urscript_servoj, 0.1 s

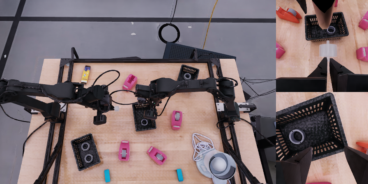R joints -5 120 101 -62 0 5, 40 -29 93, 2 15 -99, 98 -18 -1, 47. L joints 0 64 48 -35 0 0, -1 157 173, 0 -64 -77, -100 0 0, 3. Camera -302 61 1060, 40 -3 -92, -1 -100 3
servoj([-0.0871, 2.0988, 1.7589, -1.0847, 0.0024, 0.0911]) # right
rq_move(114) # right
servoj([0.0048, 1.1158, 0.8461, -0.6100, -0.0021, -0.0080]) # left
rq_move(245) # left

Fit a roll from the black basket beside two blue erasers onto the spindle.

servoj([-0.2480, 2.0175, 1.6451, -1.0681, 0.0344, 0.2931]) # right
rq_move(111) # right
rq_move(255) # left
